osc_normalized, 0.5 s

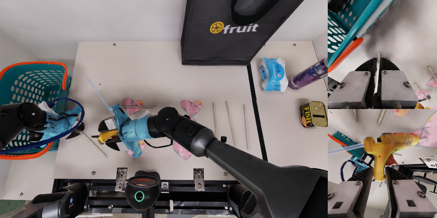R 192 161 110, -5 83 -56, -80 -36 -47, 32. L 222 310 13, 0 0 -100, 75 -66 0, 6. Camera 143 -25 585, 28 1 -96, 1 -100 -1

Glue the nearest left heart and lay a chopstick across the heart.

[-0.001, 0.000, -0.003, -0.006, -0.005, -0.002, 1.00, 0.007, 0.002, 0.094, 0.000, 0.001, 0.005, 1.00]
